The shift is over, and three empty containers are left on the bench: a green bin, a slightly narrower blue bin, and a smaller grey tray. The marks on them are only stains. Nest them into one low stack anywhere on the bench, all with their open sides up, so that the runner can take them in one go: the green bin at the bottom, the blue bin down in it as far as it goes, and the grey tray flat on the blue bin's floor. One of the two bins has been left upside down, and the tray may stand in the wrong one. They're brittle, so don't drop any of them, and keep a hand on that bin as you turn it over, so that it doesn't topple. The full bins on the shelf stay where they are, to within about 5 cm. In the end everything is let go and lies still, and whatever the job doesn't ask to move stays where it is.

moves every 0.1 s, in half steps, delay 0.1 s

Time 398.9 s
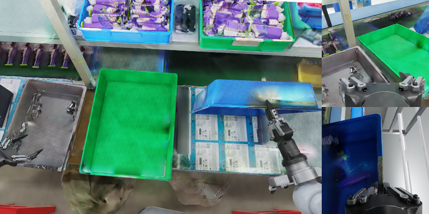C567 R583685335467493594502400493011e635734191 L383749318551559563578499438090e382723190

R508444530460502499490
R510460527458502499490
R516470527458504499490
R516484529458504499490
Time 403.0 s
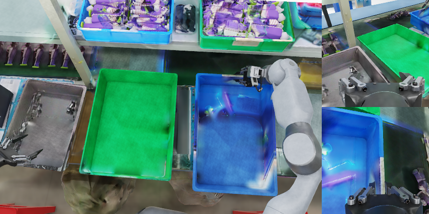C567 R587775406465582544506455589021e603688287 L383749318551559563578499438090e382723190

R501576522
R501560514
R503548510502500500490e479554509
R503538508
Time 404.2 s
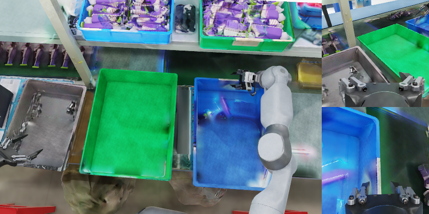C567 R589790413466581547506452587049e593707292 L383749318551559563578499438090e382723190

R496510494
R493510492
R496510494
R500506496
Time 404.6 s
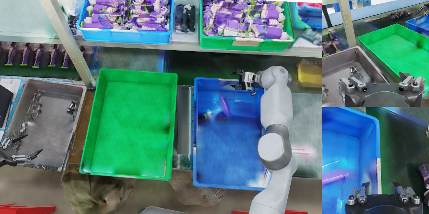C567 R588791412465581547506452587049e594706292 L383749318551559563578499438090e382723190

R511476479
R524446462498502500500
R537436449496510504500
R522454440495516510500
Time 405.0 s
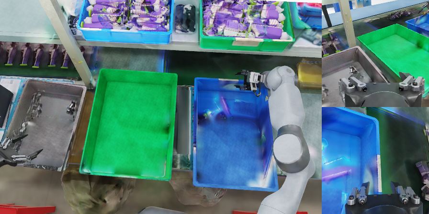C567 R592786409466581547508452588049e601698289 L383749318551559563578499438090e382723190

R521476430491524515500
R525482428489530517500
R525490426487534519500
R525492424487538521500
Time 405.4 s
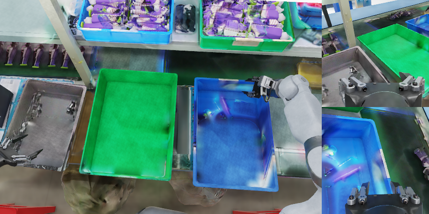C567 R600778395468581549532460586049e618684274 L383749318551559563578499438090e382723190

R527494424487540521500
R525494424487540521500
R525494426487538521500
R527492426487538521500
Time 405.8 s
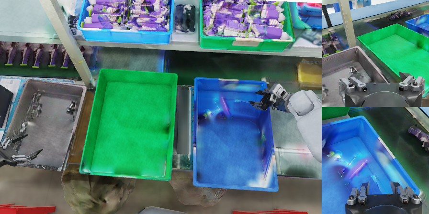C567 R608777379472581551562475574049e630680259 L383749318551559563578499438090e382723190

R529494428487540519500
R527496428487540519500e541512421
R525500426487538521500e535516421
R529504428489540521500
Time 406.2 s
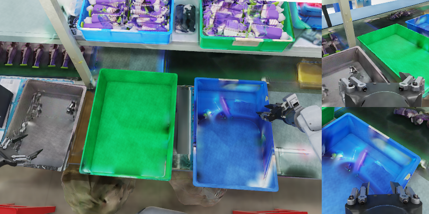C567 R615777364476583551585492553049e639682243 L383749318551559563578499438090e382723190

R531510428487540519500
R529514426487540521500
R529514430489540521500
R531518428487540519500e512504433
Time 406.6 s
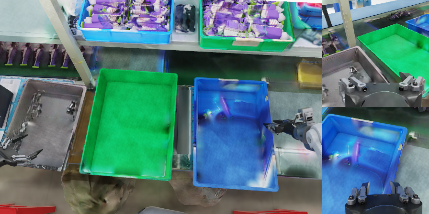C567 R623779348479584550597510524049e644686227 L383749318551559563578499438090e382723190

R529516428487540519500e506498437
R533518426487540519500
R519514455493522511500
R503504486
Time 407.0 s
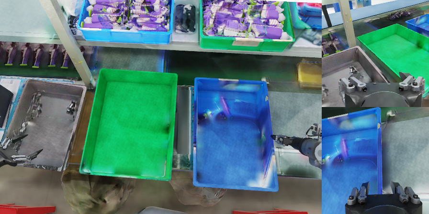C567 R629783334482585549597524495049e646687215 L383749318551559563578499438090e382723190

R496496500
hold
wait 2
R495524512
R490548525
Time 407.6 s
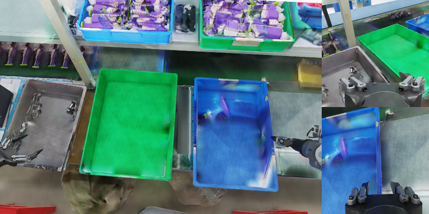C567 R629783334482585549597524494049e646686215 L383749318551559563578499438090e382723190

R488560525
R490560525e487476571
R490552523e485478569
R493548518
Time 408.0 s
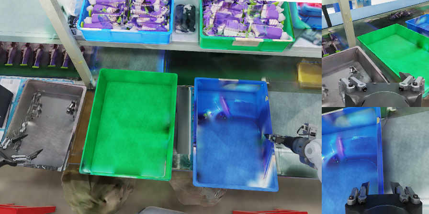C567 R626794340481585549597524494049e644683227 L383749318551559563578499438090e382723190

R495542516
R493536518
R495518512500500502460
R498506504500500502460
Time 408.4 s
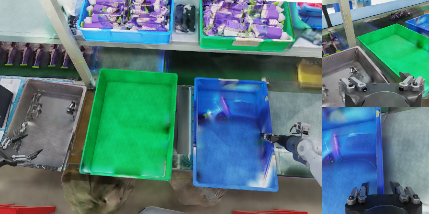C567 R625801343482586549597524494049e642683236 L383749318551559563578499438090e382723190

R500500504500500500462e497494508
R498500502500500500480e497492508
R502500502500500500489
R500500502500500500489
